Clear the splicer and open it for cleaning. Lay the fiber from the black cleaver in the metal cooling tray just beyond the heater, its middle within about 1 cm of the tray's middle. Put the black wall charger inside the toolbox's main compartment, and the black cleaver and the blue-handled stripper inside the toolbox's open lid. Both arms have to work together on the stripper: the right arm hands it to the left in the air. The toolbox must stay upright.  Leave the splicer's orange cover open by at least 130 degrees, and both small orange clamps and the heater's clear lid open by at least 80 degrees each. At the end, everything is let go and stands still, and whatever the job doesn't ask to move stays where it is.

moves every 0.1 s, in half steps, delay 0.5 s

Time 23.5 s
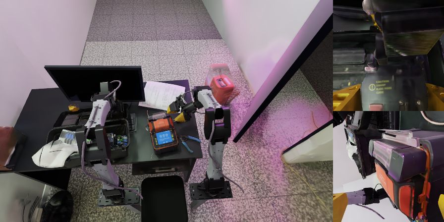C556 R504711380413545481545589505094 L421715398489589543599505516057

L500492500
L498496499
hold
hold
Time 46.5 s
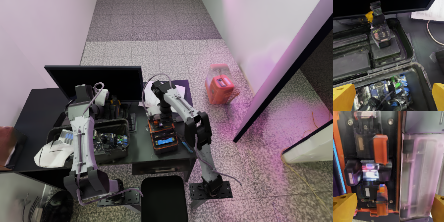C556 R495718381493600496477502597074 L425679371506583556600500490079

R503480488
R503472488
R503464488
R504458486
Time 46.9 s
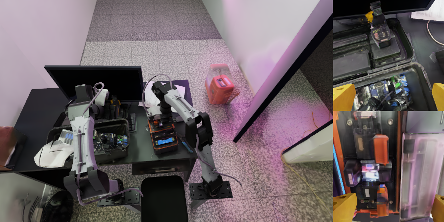C556 R495718381492600498477500597074 L425679371506583556600500490079

R502458479
R499460471
R500468463
R500484459
R497500477
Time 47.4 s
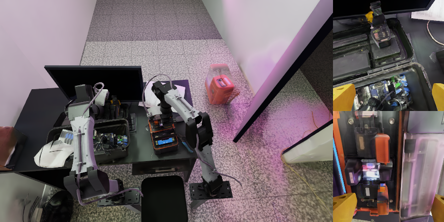C556 R496717381493600498477501597074 L425679371506583556600500490079

R499504493
R497488503
R494472508
R492458518503502503500
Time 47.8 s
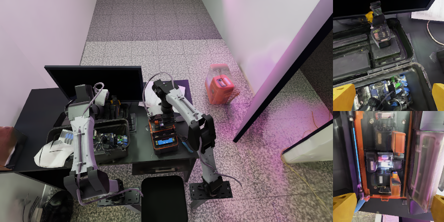C556 R497711377493600499476500597075 L425679371506583556600500490079

R486460529507502505500
R483486536507502505500
R488508528
R492520520
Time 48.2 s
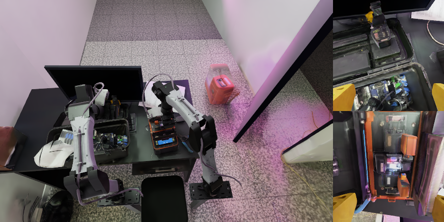C556 R497709375493600498476500597075 L425679371506583556600500490079

R492518518
R494516519
R495516517
R496514514
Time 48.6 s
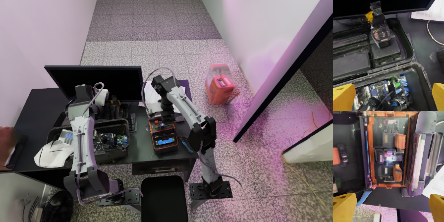C556 R497701376491600501476497597075 L425679371506583556600500490079

R496506509
R497500507
R498498506
hold
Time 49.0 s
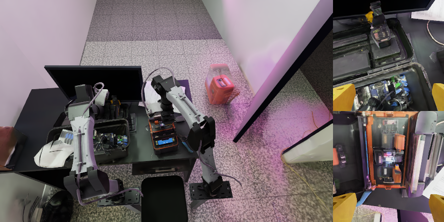C556 R496702376492600500476498597075 L425679371506583556600500490079

hold
hold
hold
hold
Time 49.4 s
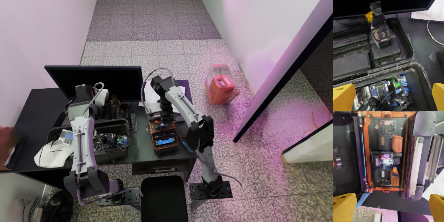C556 R496704377492600500476499597075 L425679371506583556600500490079

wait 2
R529498493500510506500
R556498484500518515500
R607492462496530524488
R634472448499538534488
R642462440500542541485
R635470437499540543490
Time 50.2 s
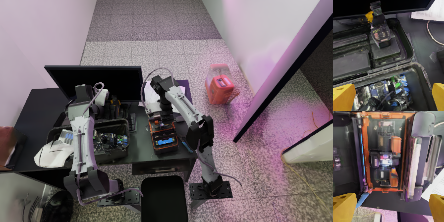C556 R495704378491600500476497597075 L425679371506583556600500490079

R625492435498538547486
R617508438496538550490
R588546444498528542489
R561576452502516536493
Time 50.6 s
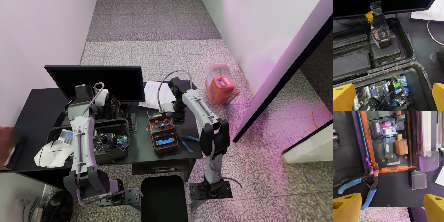C556 R513705376479598503496496600061 L425679371506583556600500490079

R518610458501502524495
R492626462500496515500
R479606467499494508500
R479588467493496506500
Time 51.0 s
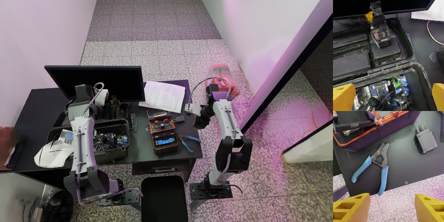C556 R538705368460591512527499596043 L425679371506583556600500490079

R484554472494496504500
R484530472492496503500
R487514475494496504500
R487510479494496504500
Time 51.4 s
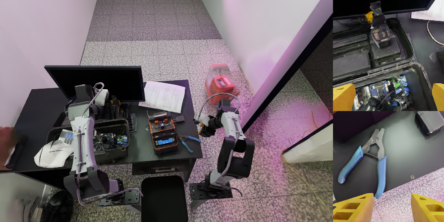C556 R544723365452586518533498594037 L425679371506583556600500490079

R487510479495496502500
R487510479495496502500
R491510481
R495504487
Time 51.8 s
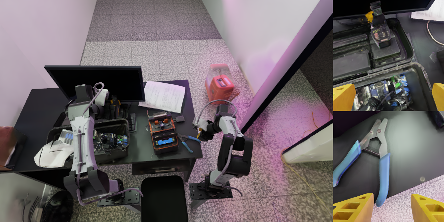C556 R544730364451585518533499594037 L425679371506583556600500490079

R496500494
R497498497
hold
hold
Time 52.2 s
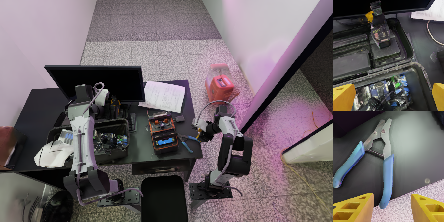C556 R543731363450585516532501595037 L425679371506583556600500490079

hold
R490516502
R478534506
R469548507500498500500
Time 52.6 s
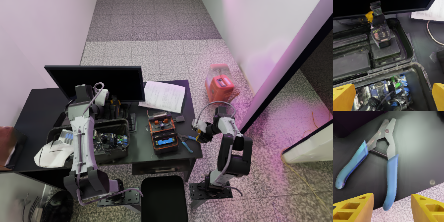C556 R542732362450585515532502595037 L425679371506583556600500490079

R468558504
R473560502491504501500
R478554502491506501500
R488536502491508501500
R498522499491508501500
R504514500494506500500
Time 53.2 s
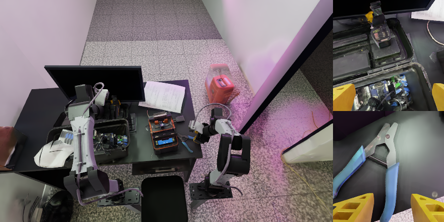C556 R538736363449585517528498596037 L425679371506583556600500490079

R504512502494504498500
R504512502494504498500
R504512502496504498500
R503508503
